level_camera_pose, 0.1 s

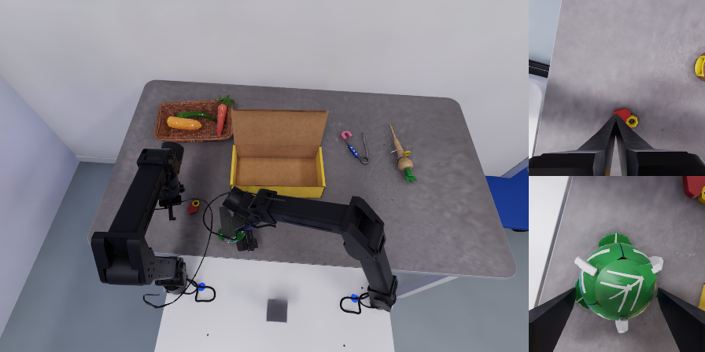R -66 914 339, -33 94 7, -20 -15 97, 87. L -267 838 394, -17 99 2, -20 -5 98, 0. Camera 957, 1 86 50, 100 -2 0
R483728335467594507480485597087 L433710348483599502480495598000

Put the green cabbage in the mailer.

R478727335460591506480484597088
